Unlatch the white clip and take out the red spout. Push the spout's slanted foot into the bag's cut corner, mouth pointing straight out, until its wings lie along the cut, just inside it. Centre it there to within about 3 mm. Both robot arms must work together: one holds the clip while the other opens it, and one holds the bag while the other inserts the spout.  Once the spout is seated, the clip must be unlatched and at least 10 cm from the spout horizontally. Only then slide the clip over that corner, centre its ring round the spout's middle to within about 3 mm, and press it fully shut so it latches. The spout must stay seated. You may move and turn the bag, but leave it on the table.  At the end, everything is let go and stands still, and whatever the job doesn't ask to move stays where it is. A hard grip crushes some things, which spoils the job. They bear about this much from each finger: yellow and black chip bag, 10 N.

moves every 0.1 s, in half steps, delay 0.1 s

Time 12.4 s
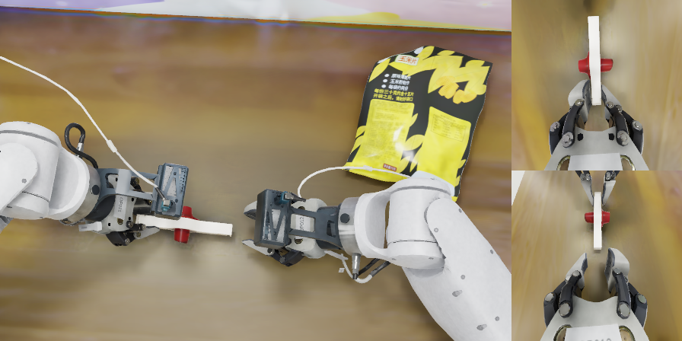C573 R497754306414550508510500600031e593734236 L466758309553585496491501400016e382691254

hold
hold
hold
R494506502
R488510503
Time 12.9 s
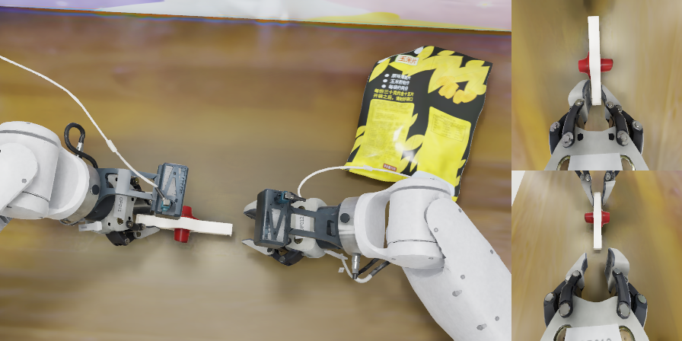C573 R497755307414550509510500600031e593734236 L466758309553585496491501400016e381691254

R484510501
R490506499e505488512
R490506499e509484512
R492508500
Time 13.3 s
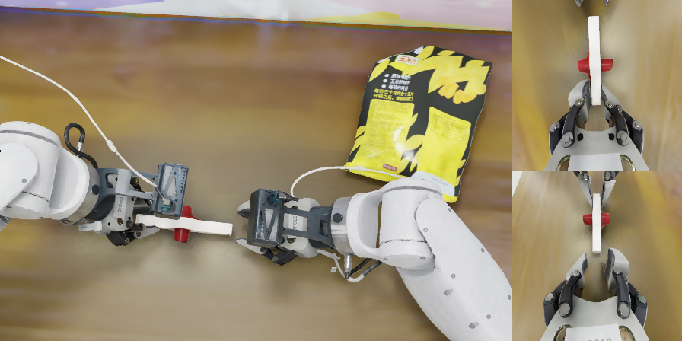C573 R494756307414550509510500599031e592734237 L466758309553585496491501400016e381691254

R488510501
R486508501
R492504500
R496502498e504492508
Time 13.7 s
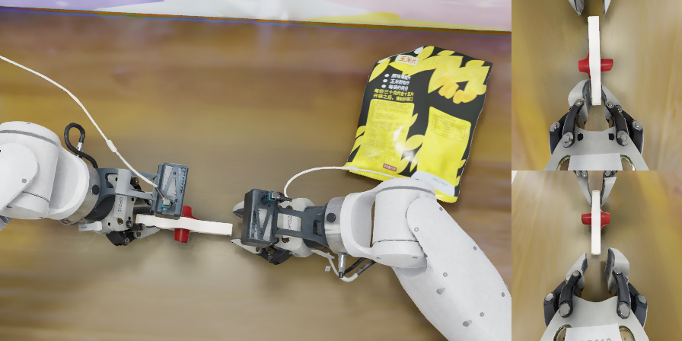C573 R493758308414550509510500599031e592733238 L466758309553585496491501400016e381691254

Re506490508
hold
hold
hold
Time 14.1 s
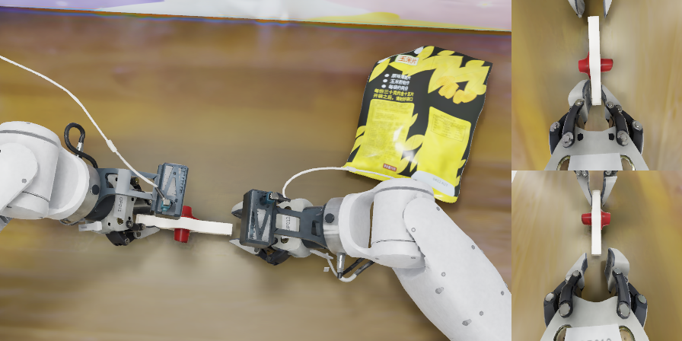C573 R492758308414550509510500599031e593732239 L466758309553585496491501400016e381691254

hold
R500498500500498500469
R500498500500498500469
R500500500500498500481
R500502500500500500487
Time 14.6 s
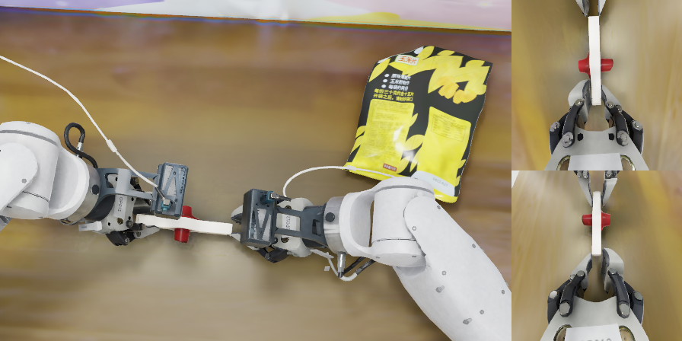C573 R492758307414550508509500600014e593732239 L466758310553585496491501400016e381691254

R500502500500500500487
R500502500500500500487
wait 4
R500496500 L500508500
R500492500 L500516500
R498486500 L500522500
R496480500 L498526500
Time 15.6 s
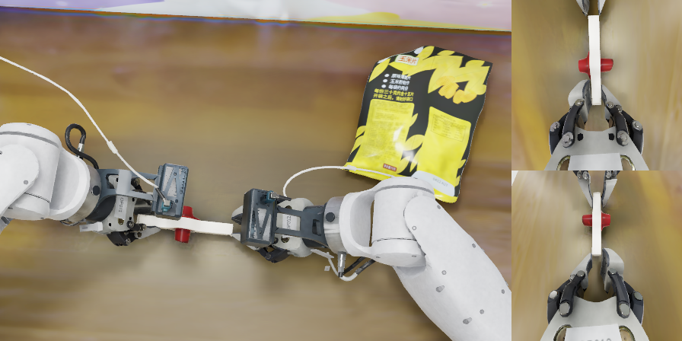C573 R493758308414550508510501600014e593732239 L466759310553585496491501400016e382691254

R492470500e511480513 L498520500
R490462499502498504490e513476515 L500512498e502488506
R488458501502498508490 L500506498e500482508
R484456499503498512490 L498504498
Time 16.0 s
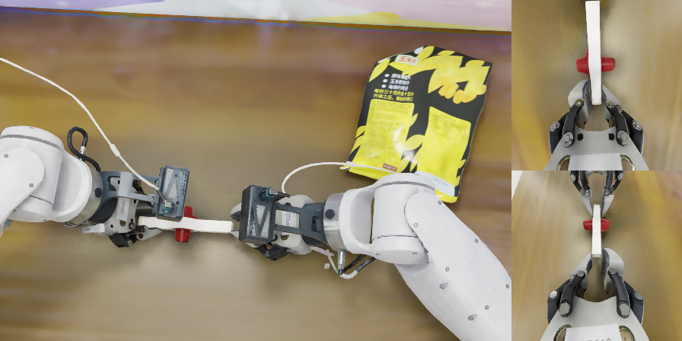C573 R492754308414550508509501600014e595729241 L466762310553584496492501400016e382691255

R482458499503500514490
R482458499503500514490
R480462499501498514490
R480462499501498514490e503490510
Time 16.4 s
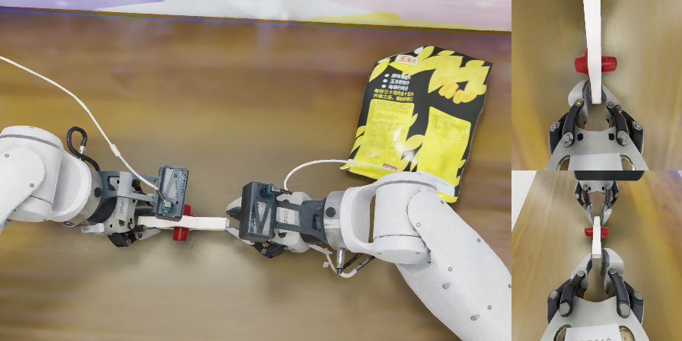C573 R490749308411545508510500600014e595729241 L466762310553585496492501400017e382690255

R484468499501500510490e505488510 Le502482508
R486474499502500508490 L504500498e502480508
R484474499502498508490
R484474499500498508490 L504498498
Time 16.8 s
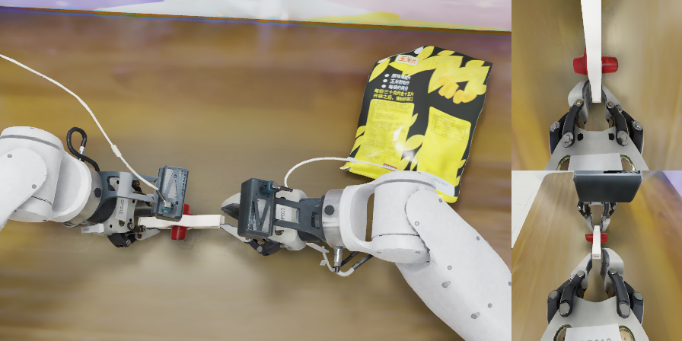C573 R488746308409541509510500600014e595728242 L466763310553585496492501400017e382688256

R482472499501498510490 L504496498
R482472499503500510490 L506496498
R484474499503500510490e502490508 L506496498
R488480497500498506490e504488508 L506496498e502486506
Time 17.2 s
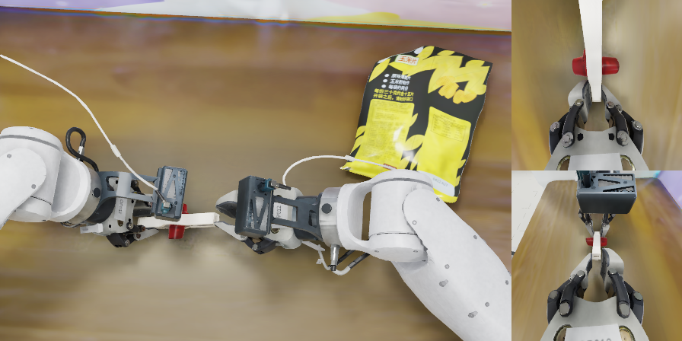C573 R486743308407537509510500600014e595728243 L465763310552585497492501400017e382688256

R492488496 L508496498e502486506
R496492498 L506496498
R496494498 L506496498
R496494496 L506496498
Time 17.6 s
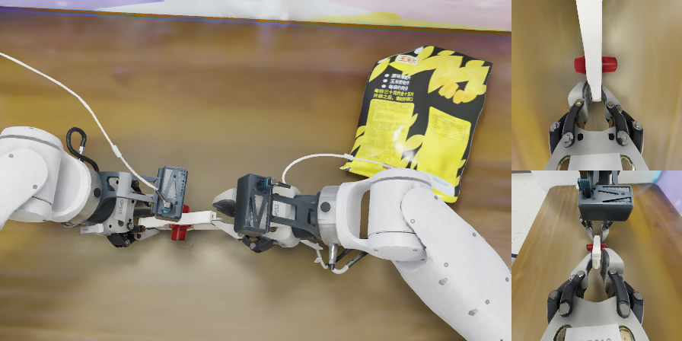C573 R486742308407536508509500600014e595727243 L465763310552585496492501400017e382687256

R496494496 L506498498
R496494498 L504498498
R496496498 L504498500
R496496498 L504496500
R496496498 L504496500
R496496498 L504498500
R496496498 L504498500
R496496498 L504498500
R496496498 L504496500
R496496498500500502517 L504496500
R496496498500500502517 L504498500
R498496498500500502514 L504498500
L492502504
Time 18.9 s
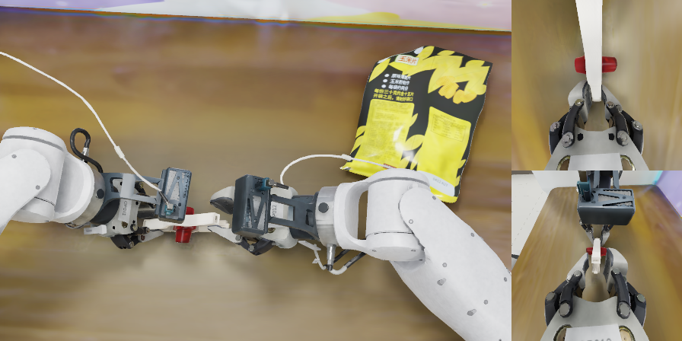C573 R485741308407535508509501600029e595727243 L467762309554584495491500400016e382687257

L492500504
L494500502
L496502502
R524498501500506496500
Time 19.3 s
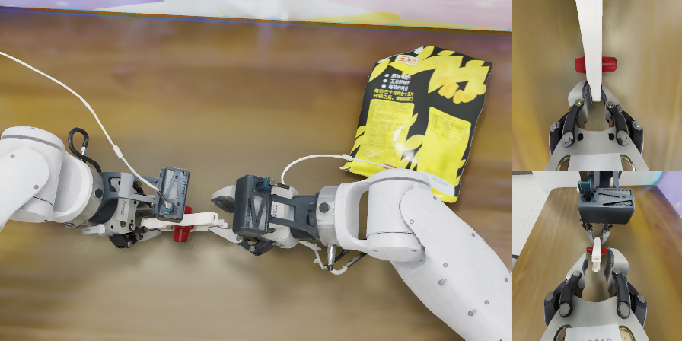C573 R485741308407535508509501600029e595726243 L466762309553585496491501400016e382686257

R546496501498514492500
R544496507497524484500 L492498502499488510490
R529494510495530480500 L484496505499476520490
R518490507495532480500 L484490503499472522490
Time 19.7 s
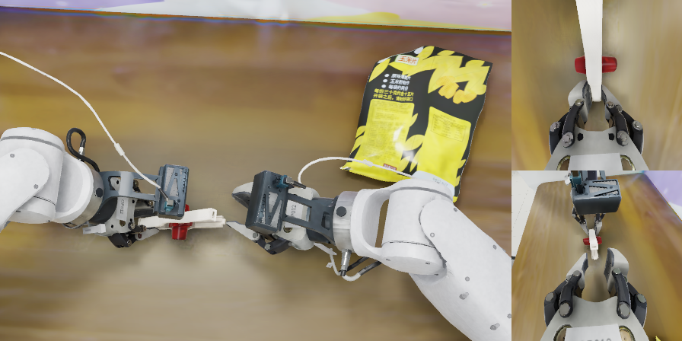C573 R493741310413544522526502597029e601724240 L464762311547588500501500400016e382685257

R519488509495532480500 L484490501499472520490
R517488509495532480500 L484492501497470518490
R517488511495532480500 L484494501497468514490
R508492504497516488500 L484496501496466508490
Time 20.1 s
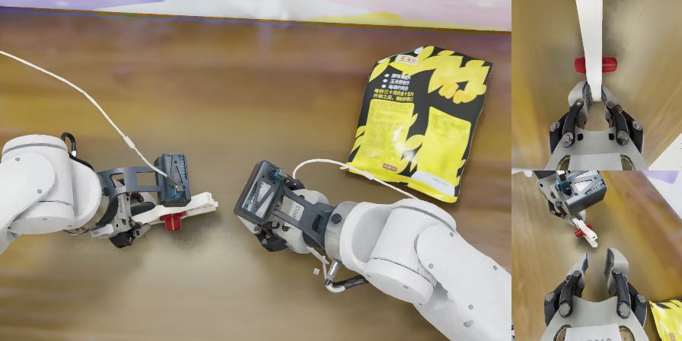C573 R497739313428556540550501587029e602722240 L460761311534594508524499403016e382682257

R500496496 L484498501496464504490
R500502496 L484500503496464502490
R500502496 L486500501496464502490
R500504498 L484500501496464502490
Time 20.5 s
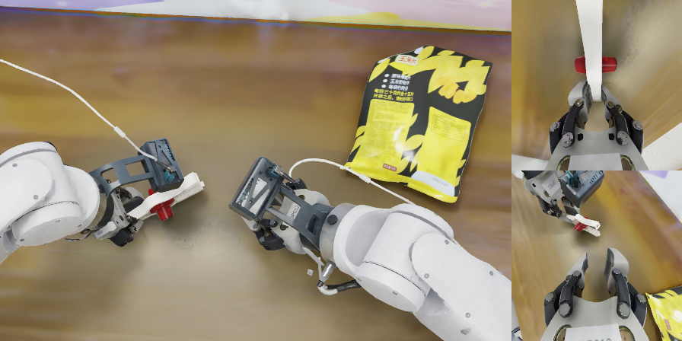C573 R497738313429557541550500586029e602722241 L457761312528595514549498413016e380682256

R502504498 L486498501496464502490
L484500501496464502490
L486500501496464502490
L484500501496464502490
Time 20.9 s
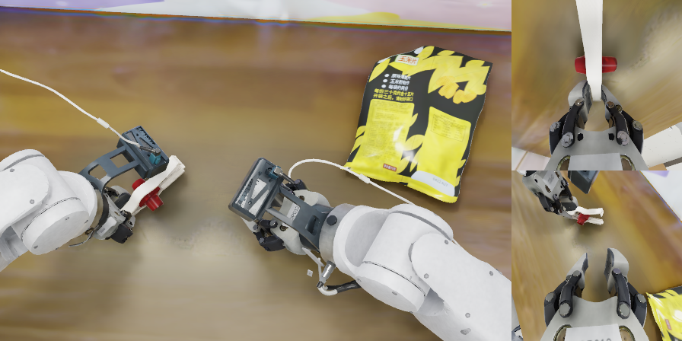C573 R497738313429558541550500587029e602722241 L453761313522596518571497430016e380682254

L486498501496464500490
L486500501496464500490e498516494
L486500501496464502490e500518498
L488500501494464502490
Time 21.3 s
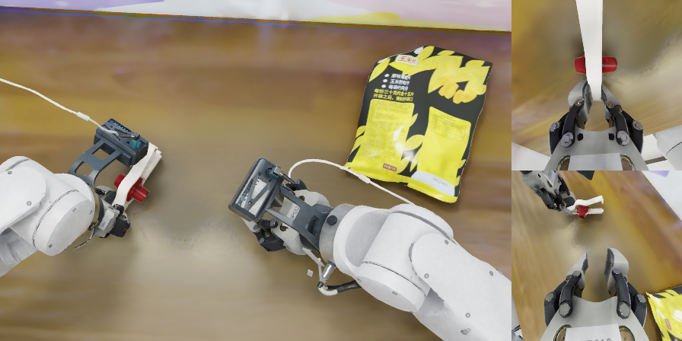C573 R497738313429558541550500587029e602722241 L449761314515597521588497452016e379684254

L488498501494464500490
L486500503496464500490
L484500503496462502490
L488500503496466502490
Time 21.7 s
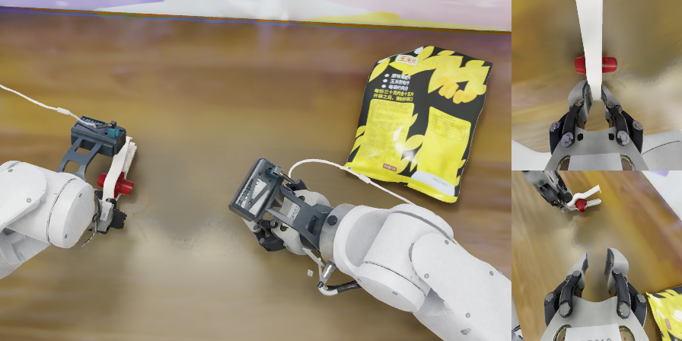C573 R497738313429558541550500587029e602722241 L447761314509597521597497474016e380685254

L490500503496468502490
L492502502498478502490
L492504502496480502490
L490506503494474504490
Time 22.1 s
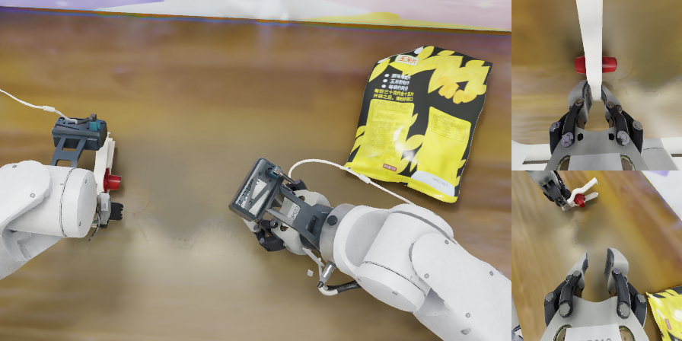C573 R497738313429558541550500587029e602722241 L444761314503598520600498494016e381686255

L490504503496476504490
L496502500498490502490
hold
hold
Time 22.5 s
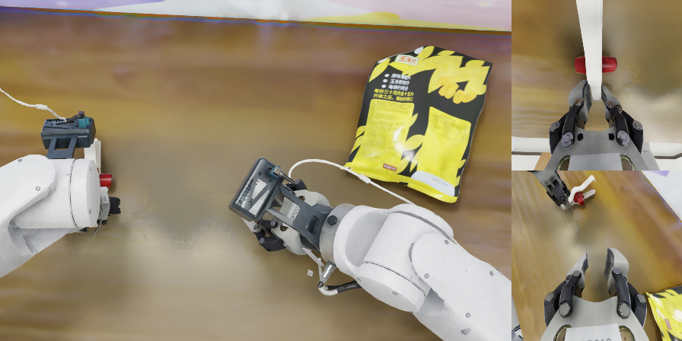C573 R497738313429558541550500587029e602722241 L442762315498598518600501507016e382686256

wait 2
R511498513502506500500e498502500
R541492552504518494500e494506500
R588486597505534488500e488510505
R634476631505548486500e484512505
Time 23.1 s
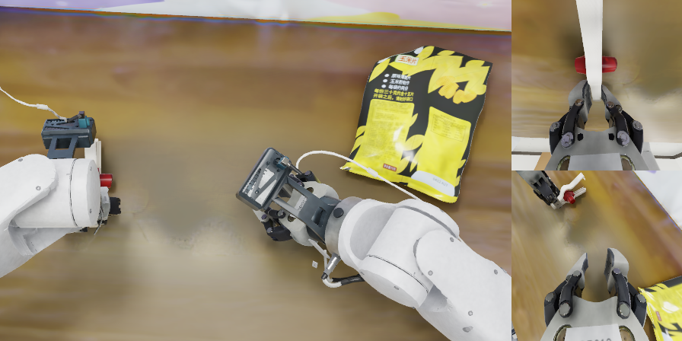C573 R506737322438560550560495580029e601723241 L443762315498598517600501507016e382686257

R678476638499562486500e482516505
R711480624491570488500e478518505
R730492593486574495500e476520503
R728510559478574501500e478520501
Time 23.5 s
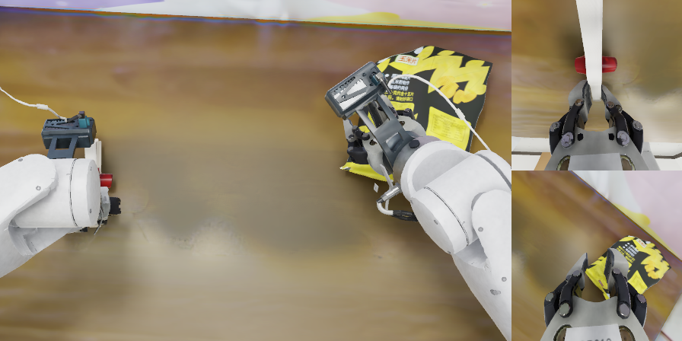C573 R547734346473568568589490545029e597726242 L443762315498598517600501507016e382686257

R708530522472568506500e478518501
R672538496473558510500e482516501
R627538483479544511500e486514499
R573526484486528509500e490510499
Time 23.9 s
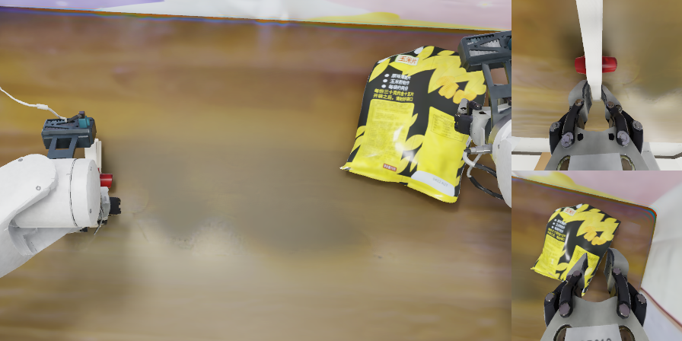C573 R580739348496578562599497510029e594729242 L443762315498598517600501507016e382686257

R528514492494512504500e494506498
R506504498e492506502
hold
Re490506503
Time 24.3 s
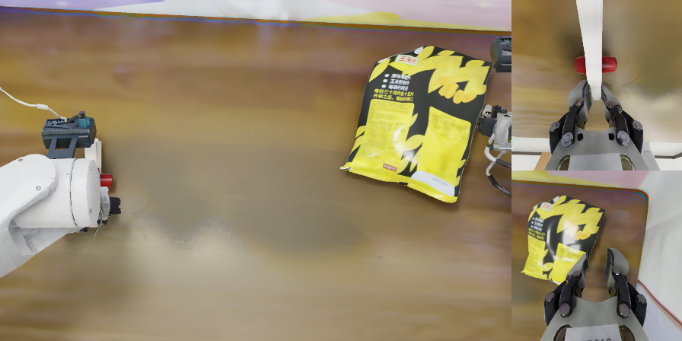C573 R586742347499581559600500502029e594729242 L443762315498598517600501507016e382686257

Re490506503
Re490506503
Re490506503
Re490506503
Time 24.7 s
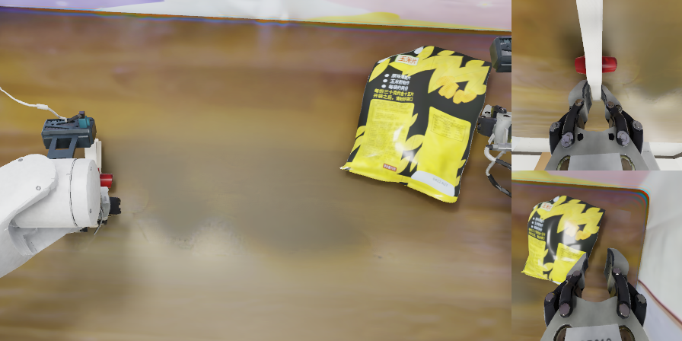C573 R586742346499581559600500501029e594729241 L443762315498598517600501507016e382686257

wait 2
R506530498500500500471 L500500500500500500519
R510560495500500500471 L500500500500500500519
R510556495500500500482 L500500500500500500516
R504556498e525498477 L500478500502502498500
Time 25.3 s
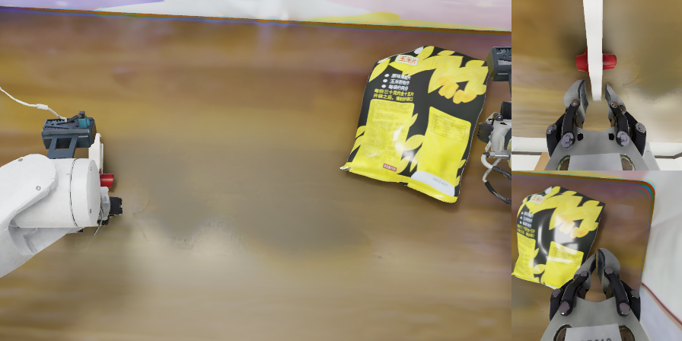C573 R587750345499581558600500502000e595731238 L443762315498598517600501507034e382686256

R502562504e525496477 L498458502502506498500
R506556498 L498460504
R486530503 L492468508508514496500
R473508514 L486468507512526491500
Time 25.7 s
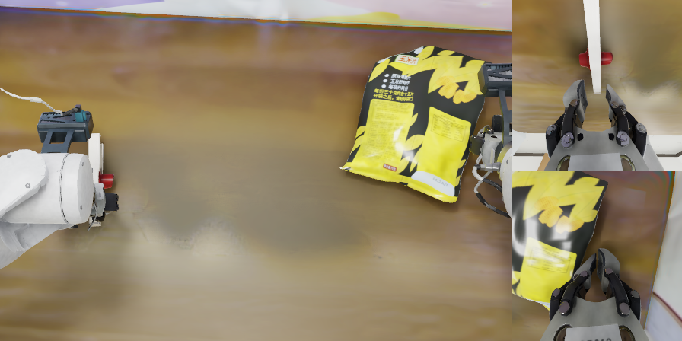C573 R586759346500581558600500501000e597731236 L442755315502598519600499500034e380683254

R471502526500484502500e503482520 L480478509516530491500
R480498533502470502500e511470525 L480492507516530491500
R496494536502468498500 L480502505514532491500
R488496535502466498500 L478502507513532489500
